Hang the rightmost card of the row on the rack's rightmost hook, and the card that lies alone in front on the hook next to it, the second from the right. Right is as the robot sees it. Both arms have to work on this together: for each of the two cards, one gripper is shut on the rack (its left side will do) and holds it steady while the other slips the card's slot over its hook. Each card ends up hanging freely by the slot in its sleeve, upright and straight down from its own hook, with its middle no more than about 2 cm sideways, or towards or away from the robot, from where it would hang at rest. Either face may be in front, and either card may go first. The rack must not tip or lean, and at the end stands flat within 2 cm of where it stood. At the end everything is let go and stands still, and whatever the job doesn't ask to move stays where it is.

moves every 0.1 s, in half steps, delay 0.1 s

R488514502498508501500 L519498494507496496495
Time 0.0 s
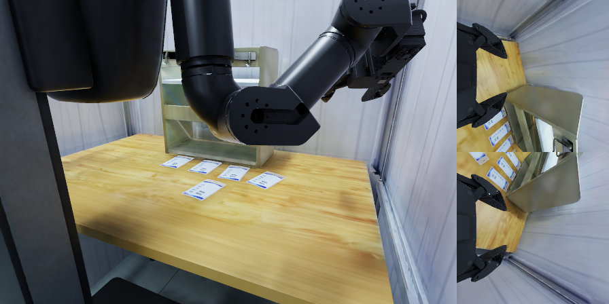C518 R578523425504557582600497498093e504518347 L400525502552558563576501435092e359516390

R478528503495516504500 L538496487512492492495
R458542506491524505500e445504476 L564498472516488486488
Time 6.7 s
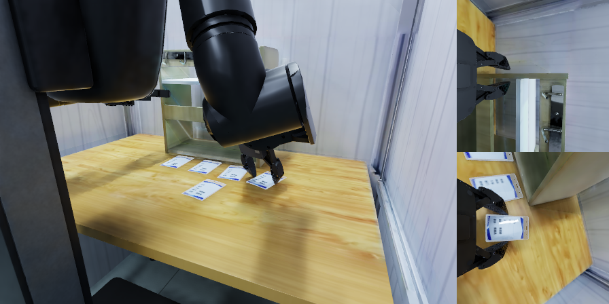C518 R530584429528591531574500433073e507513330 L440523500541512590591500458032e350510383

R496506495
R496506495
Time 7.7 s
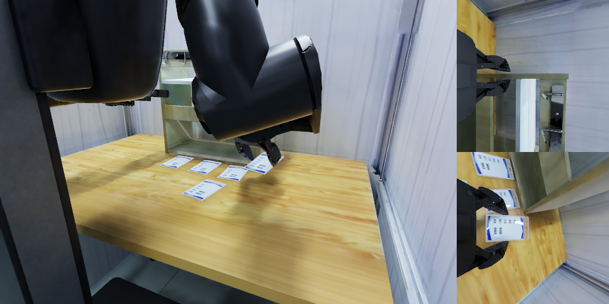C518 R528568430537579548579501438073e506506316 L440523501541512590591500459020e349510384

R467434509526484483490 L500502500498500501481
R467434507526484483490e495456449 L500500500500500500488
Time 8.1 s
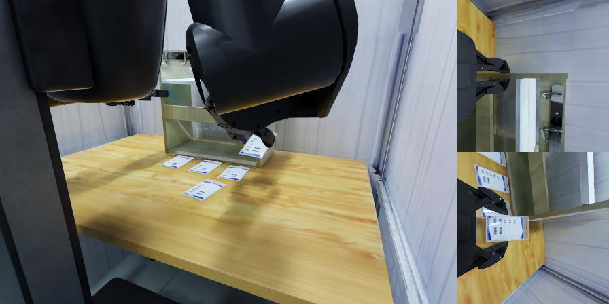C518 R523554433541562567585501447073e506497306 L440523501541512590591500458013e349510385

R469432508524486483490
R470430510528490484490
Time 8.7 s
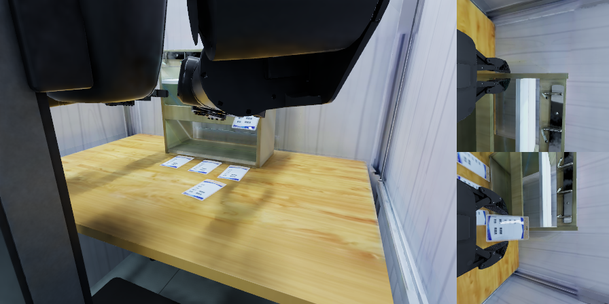C518 R515530437541529587590500457073e506488298 L440523501541512590591500458013e348510385

R476426510532496487490
R478428510529496486490 Le492498507
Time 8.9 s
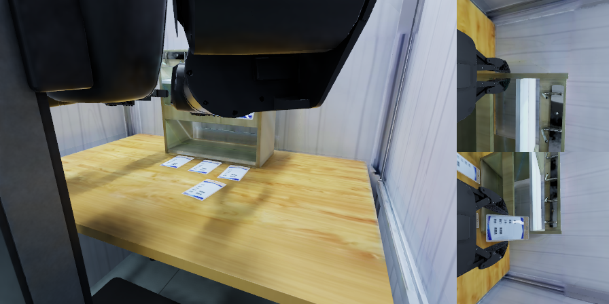C518 R513522438540516590591501459073e504488297 L440523501541512590591500458013e348510385

R479426512530494488490 Le492498507
R485436511526494489490
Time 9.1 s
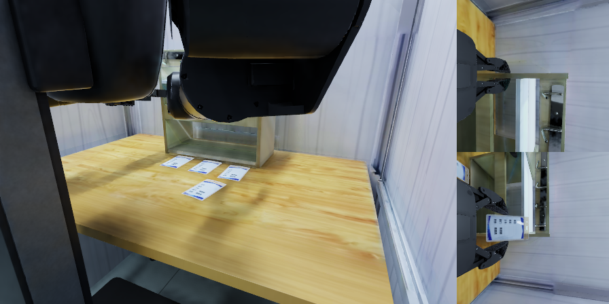C518 R510514439539504592592500461073e504489298 L440523501541512590591500459013e348510385

R487450511520496491490e488514508
R496474514511498496490e484518510
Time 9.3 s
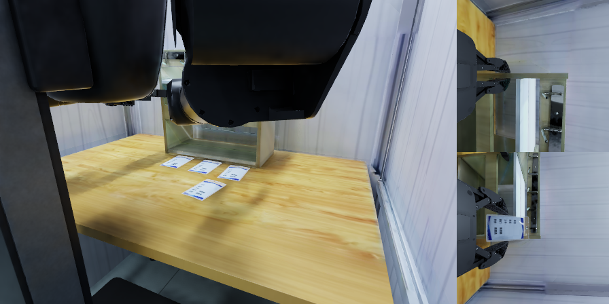C518 R509508440537495593593500463073e503490299 L440523501541512590591500459013e348510386

R506498519
R510504518
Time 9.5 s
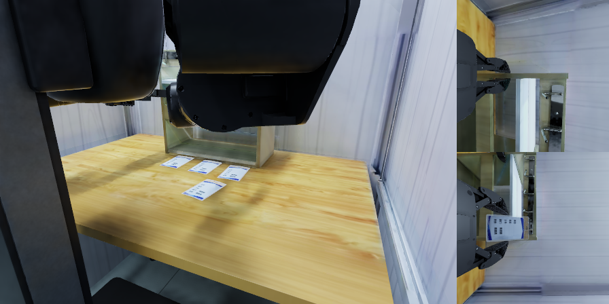C518 R508507441536492593593500463073e502492299 L440523501541512590591500459013e348510386

R508500512
R505498509
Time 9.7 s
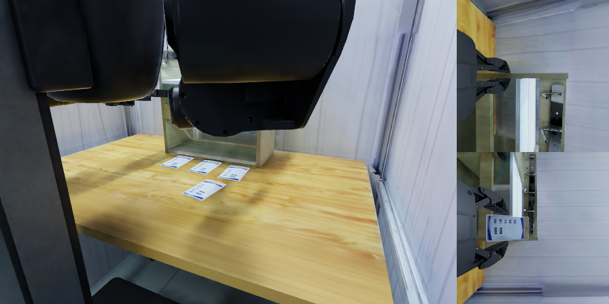C518 R509507443536492593593500463073e502493301 L440523501541512590591500459013e348510386

R504498507
R503498503
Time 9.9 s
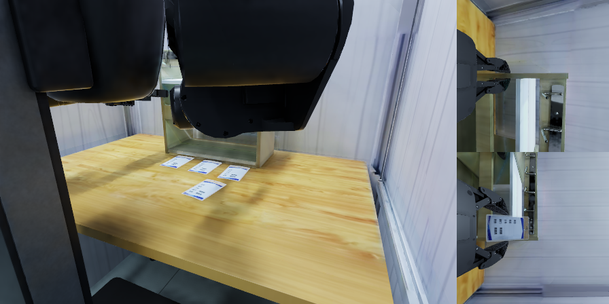C518 R509508443537491593593500463073e502494301 L440523501541512590591500459013e348510386

hold
R503498501
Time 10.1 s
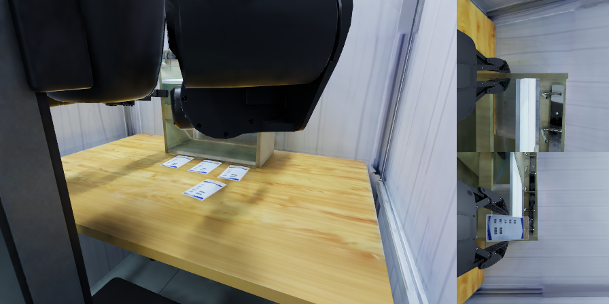C518 R509508444537491593593500463073e502494301 L440523501541512590591500459013e348510386

R503496501
R503496501
R503496501
R503496501
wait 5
R506500504
R511500507
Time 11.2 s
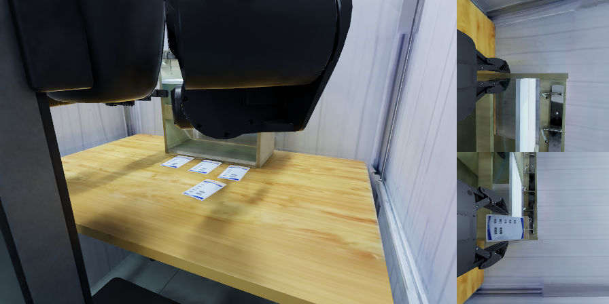C518 R510507444537491593593501463073e502494302 L440523501541512590591500459013e348510386

R508500506
R504504507
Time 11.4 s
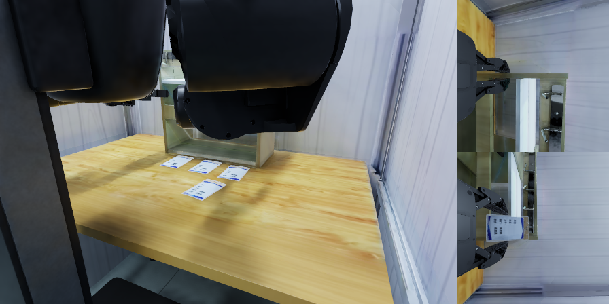C518 R511507445537491593593501463073e502495302 L440523501541512590591500459013e348510386

R503506509
R504508507
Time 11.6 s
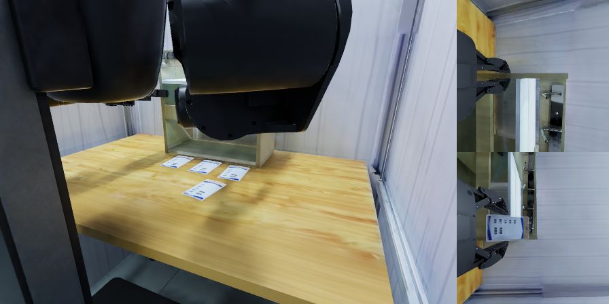C518 R511507445537491593593501463073e503495303 L440523501541512590591500459013e348510386

R504508507
R504508507
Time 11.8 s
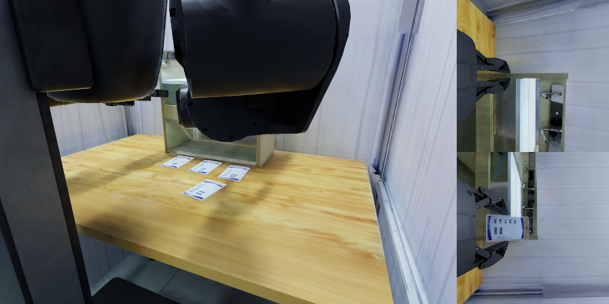C518 R512507446537491593593501463073e503496303 L440523501541512590591500459013e348510386

R505508509
R503508508
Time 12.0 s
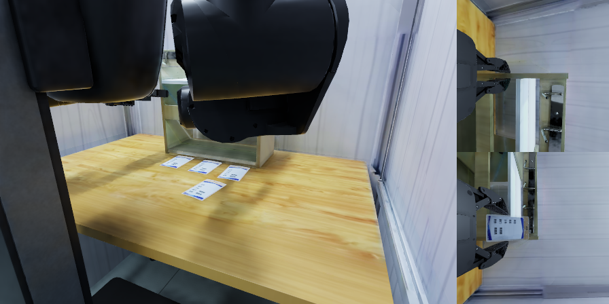C518 R512508447537491593593501463073e503496304 L440523501541512590591500459013e348510386

R502508506
R502508506
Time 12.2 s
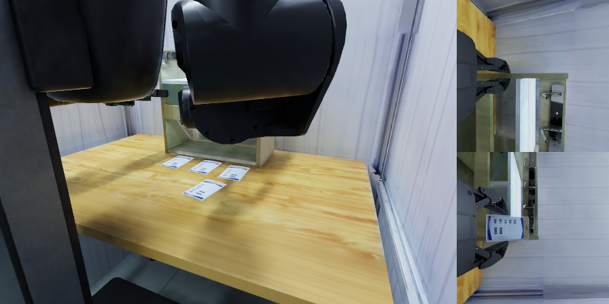C518 R513508448537491593593501463073e503497304 L440523501541512590591500459013e348510386

R503510508
R502508506
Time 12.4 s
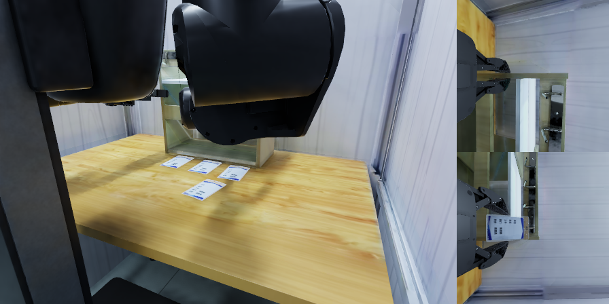C518 R513508448537491592593501463073e503498305 L440523501541512590591500459013e348510386

R503508508
R503510509
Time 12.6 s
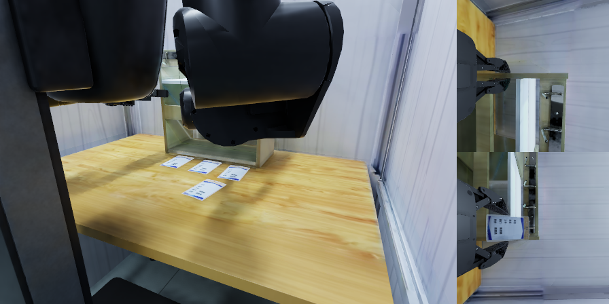C518 R513508449537490593593501463073e503498305 L440523501541512590591500458013e348510386

R503510509
R502510506
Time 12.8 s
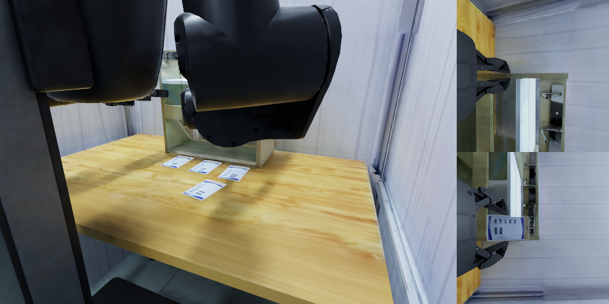C518 R514508450537490593593501463074e503499306 L440523501541512590591500458013e348510386

R501510502
R500510500
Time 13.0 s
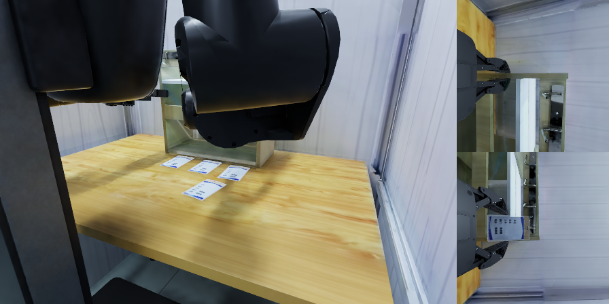C518 R514509450537490592593501463074e503499307 L440523501541512590591500458013e348510386

R500508500
R500508500
R500508500
R500508500
R500506500
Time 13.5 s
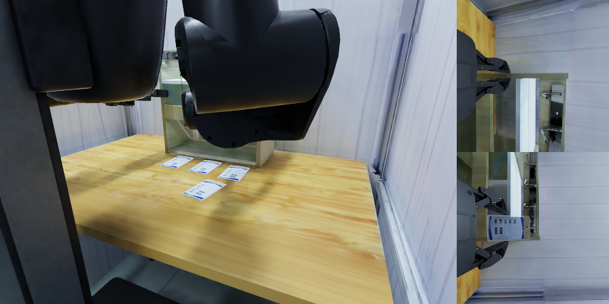C518 R514509450537491593593501463073e503499307 L440523501541512590591500458013e348510386

R500504500
hold
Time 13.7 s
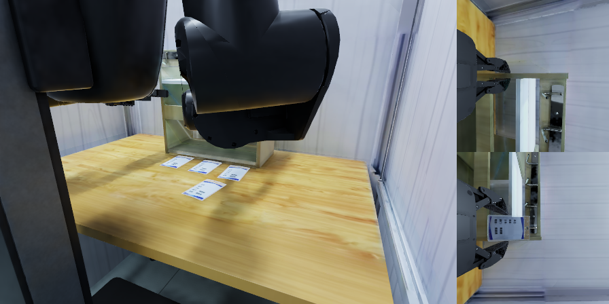C518 R514510450537492593593500463073e503499307 L440523501541512590591500458013e348510386

hold
hold
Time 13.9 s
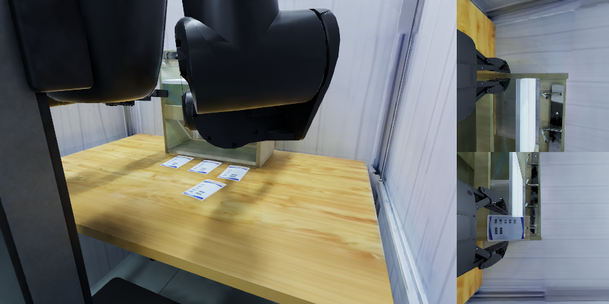C518 R514510450537491593593500463073e503499307 L440523501541512590591500458013e348510386

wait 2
R501500502
R501500504
R502502506
R503504508
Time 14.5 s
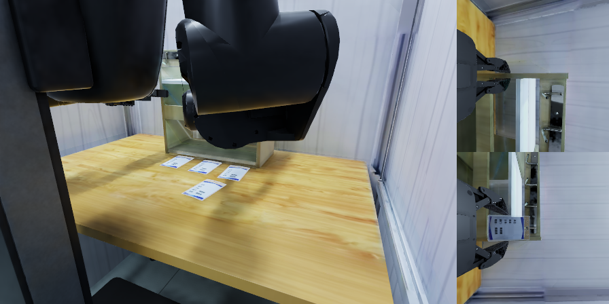C518 R514510451537491593593500463073e503500307 L440523501541512590591500458013e348510386

R503506508
R500500500
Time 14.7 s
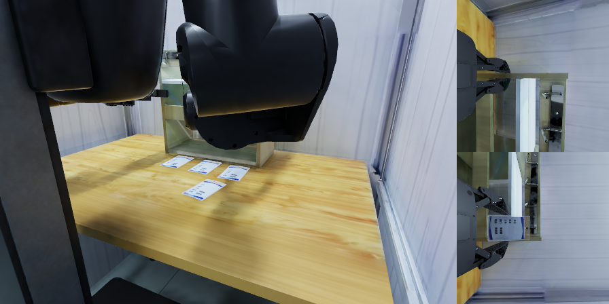C518 R514510452537491593593500463073e503500308 L440523501541512590591500458013e348510386

R500500500
hold
